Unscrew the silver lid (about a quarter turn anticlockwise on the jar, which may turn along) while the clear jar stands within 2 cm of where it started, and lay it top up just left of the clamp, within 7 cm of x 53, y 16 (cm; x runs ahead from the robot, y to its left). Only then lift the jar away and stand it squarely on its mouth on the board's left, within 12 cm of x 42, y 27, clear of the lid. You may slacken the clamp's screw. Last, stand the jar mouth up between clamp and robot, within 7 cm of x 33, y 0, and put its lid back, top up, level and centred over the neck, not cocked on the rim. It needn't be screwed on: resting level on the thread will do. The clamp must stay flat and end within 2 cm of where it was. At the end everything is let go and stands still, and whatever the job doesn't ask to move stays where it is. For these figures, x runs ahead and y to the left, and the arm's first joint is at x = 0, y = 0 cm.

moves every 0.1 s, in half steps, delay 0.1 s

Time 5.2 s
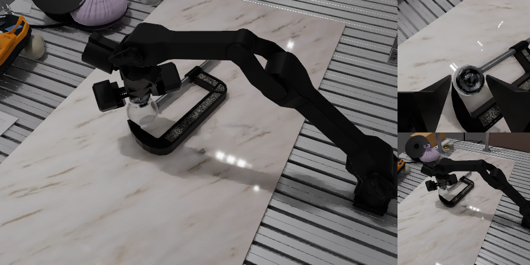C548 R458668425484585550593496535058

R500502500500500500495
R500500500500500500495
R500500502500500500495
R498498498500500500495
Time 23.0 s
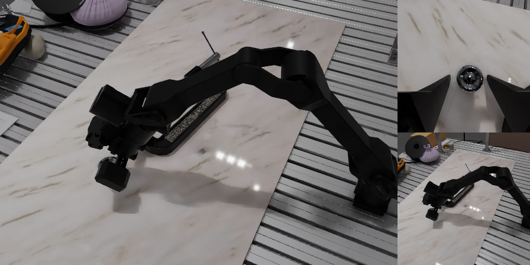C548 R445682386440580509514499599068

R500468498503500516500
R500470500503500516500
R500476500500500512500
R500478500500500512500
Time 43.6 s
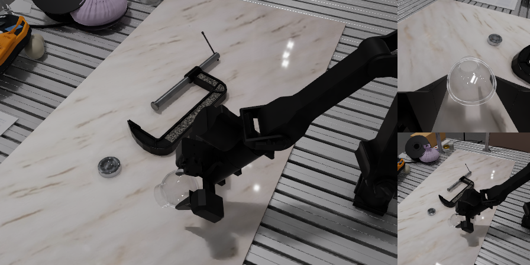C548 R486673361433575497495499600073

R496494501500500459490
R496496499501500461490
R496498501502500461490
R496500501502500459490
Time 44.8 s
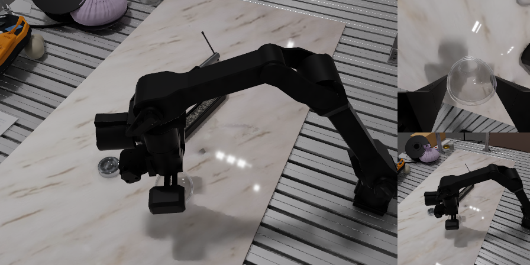C548 R485673361507600501495500600073

R500508500500500482490
R502508500501502485490
R500508500500500490490
R500506502500500490490
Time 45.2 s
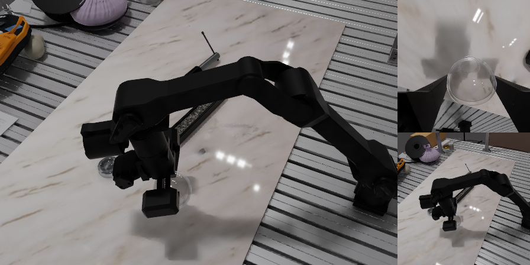C548 R485675361517598501495500600073

R500508500501500494490
R498508498
R498506500
hold
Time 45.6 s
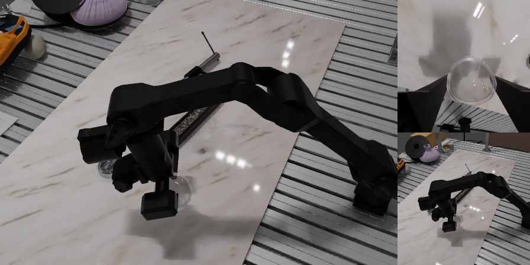C548 R485676361521598501495500600073

hold
R500500500500500500514
R500502498500500500514
R500502500500500500511
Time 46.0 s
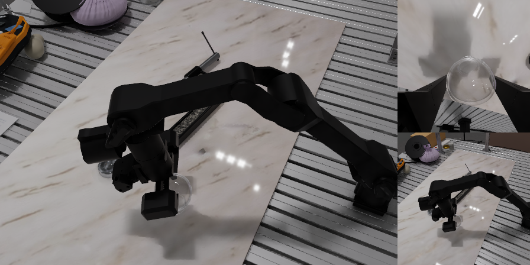C548 R485676361521598502495499600088

hold
hold
hold
hold
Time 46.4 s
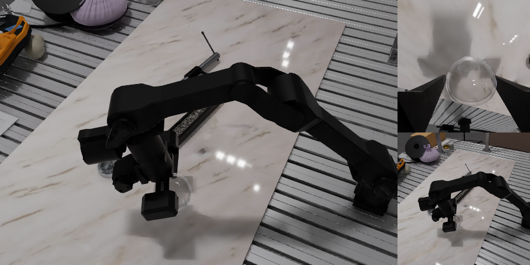C548 R485677361521598502495499600085

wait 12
R500498500500500500492
R500498500500500500492
R500498500500500500485
R500500500500500500485
R500500500500500500485
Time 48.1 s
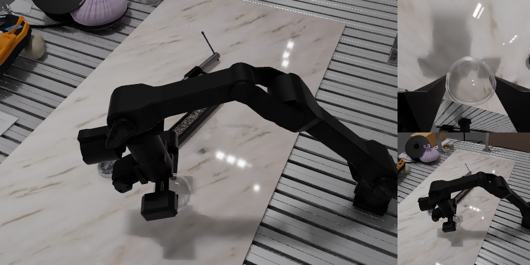C548 R485676361520598502495499600073

R500500500500500500485
R500500500500500500492
R500500500498500500492
R500496500500500508492
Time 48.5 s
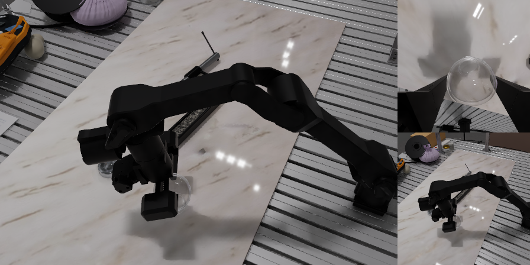C548 R485676361520598502495499600073

R503492504499500515490
R501486506499502527490
R502482508499502537490
R505486513500504541490
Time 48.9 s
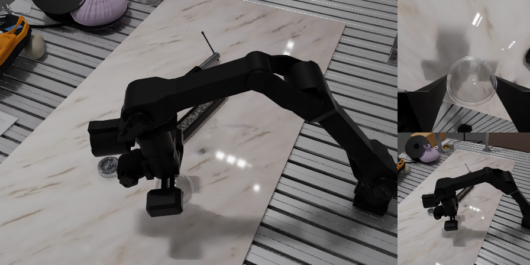C548 R486674362504600501496499600073

R507492515500504541490
R507496517500504541490
R509496517500504541490
R510496518500506541490
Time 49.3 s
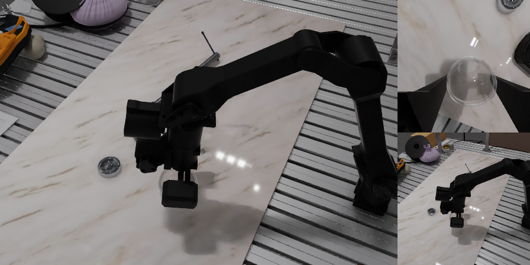C548 R487674365476597501499499600073

R510496518501506538490
R510498518502506540490
R510498518502506540490
R510500518502504540490
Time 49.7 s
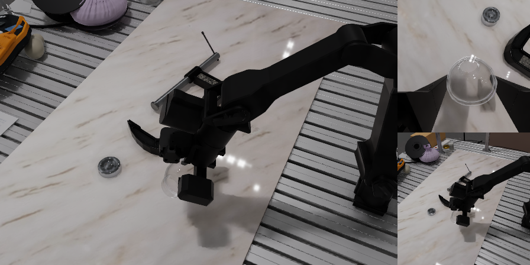C548 R489674369450587503503499600073

R508500519502504540490
R508502519502506540490
R510502518503506538490
R506500511503502524490
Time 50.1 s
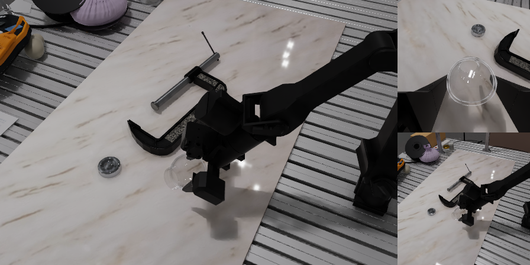C548 R490675372429570506507499600073

R506500509502502522490
R506502509501502526490
R507504513503504526490
R504500511503504524490
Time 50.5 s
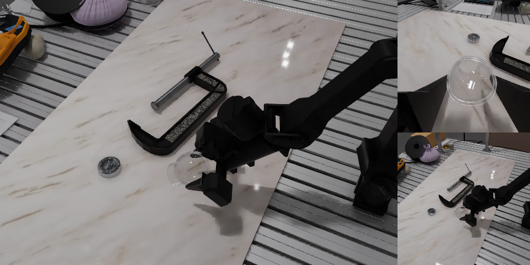C548 R491675375418557509510499599073

R506504509503504524490
R506504509503502524490
R504500507501502516490
R503504506502502512490
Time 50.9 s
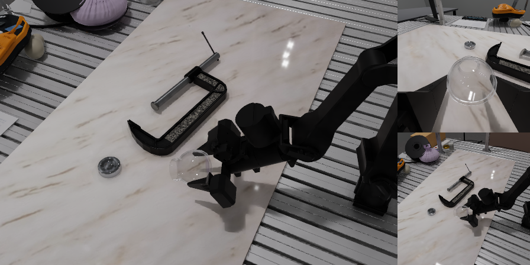C548 R492675377411545511512499599073

R503506504503500514490
R503506504503500518490
R503504504502502518490
R500502502500502510490
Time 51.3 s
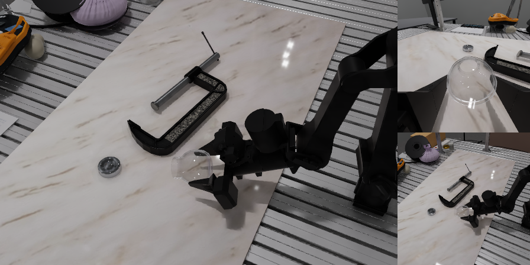C548 R492677377407535512513499599073

R500504502502500508490
R500508502502500508490
R502508502502500510490
R500506502502500510490
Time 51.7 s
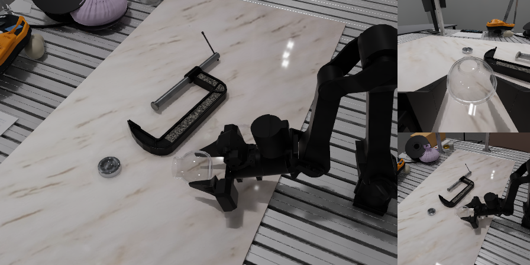C548 R492678378405530513513499599073

R502504502501500506490
R500504500
R502510498
R500506500
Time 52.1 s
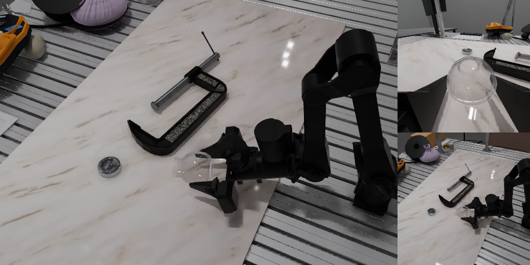C548 R492679378404526513514499599073

hold
hold
R500502500500500500514
R502504498500500500514
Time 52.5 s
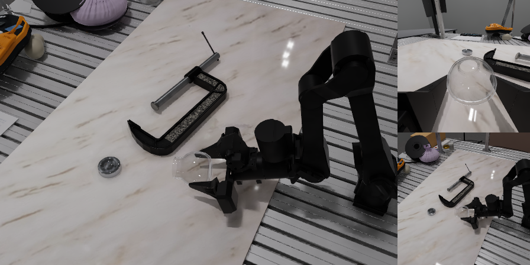C548 R492679378404526513514499599075

R500504502500500500511
hold
hold
hold
